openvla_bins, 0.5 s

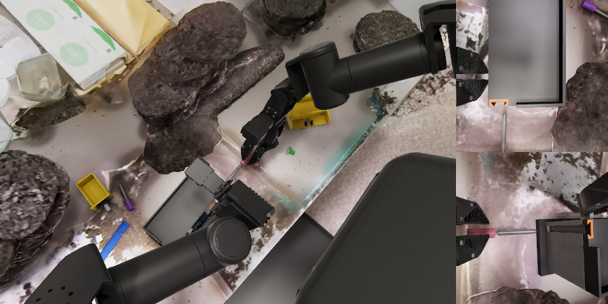R 54 14 941, -31 63 71, -77 -61 21, 14. L -16 133 858, -20 15 97, 62 -74 24, 8. Camera 946, 0 -31 -95

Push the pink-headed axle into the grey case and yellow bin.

122 140 129 128 128 125 0 128 128 128 128 128 128 0
